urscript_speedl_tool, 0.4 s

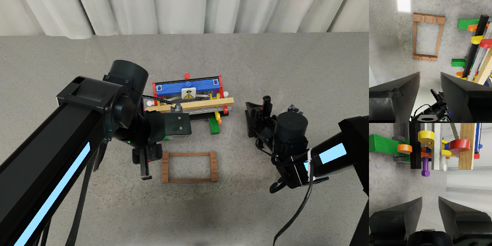R 182 663 313, -31 48 82, -6 -87 49, 26. L -58 542 168, 31 95 4, -13 0 99, 27. Camera 761, 0 93 38, 100 0 0

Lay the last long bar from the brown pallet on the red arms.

halt
